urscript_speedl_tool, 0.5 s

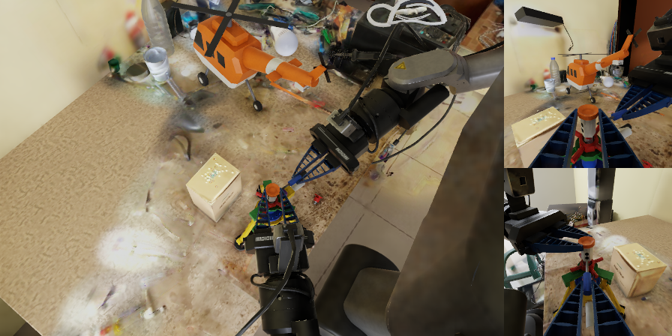R 96 563 288, -77 33 -55, -58 0 81, 10. L 40 541 236, -10 -6 99, 100 0 10, 26. Camera 733, 0 88 48, 100 0 0

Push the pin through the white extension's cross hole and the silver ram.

speedl(in_tool([0.007, 0.000, 0.017, 0.00, 0.00, 0.00]), a=5) # right
rq_move(255) # right
speedl(in_tool([0.000, 0.000, 0.000, 0.00, 0.00, 0.00]), a=5) # left
rq_move(255) # left
